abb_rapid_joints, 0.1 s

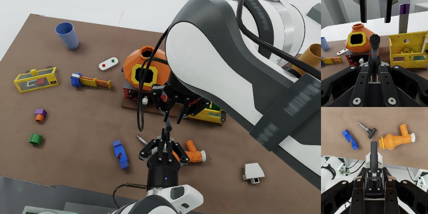R joints 51 2 -10 -95 17 90 35, 355 10 293, -28 14 -95, 7 -98 -16, 31. L joints -26 -18 -50 -144 76 118 -120, 338 23 213, 96 12 -26, 8 -98 -16, 12. Camera 140 4 763, 45 8 -89, 19 -98 1
T_ROB_R: MoveAbsJ [50.7,2.3,-10.2,-95.1,16.7,89.9,35.0], vmax, fine, tool0;
T_ROB_R: g_MoveTo 30.8;
T_ROB_L: MoveAbsJ [-26.3,-18.2,-50.4,-143.9,75.6,117.5,-119.8], vmax, fine, tool0;
T_ROB_L: g_MoveTo 11.5;

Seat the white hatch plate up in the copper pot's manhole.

T_ROB_R: MoveAbsJ [50.1,2.3,-9.6,-95.3,17.1,90.2,34.7], vmax, fine, tool0;
T_ROB_R: g_MoveTo 31.1;
T_ROB_L: g_MoveTo 0.0;
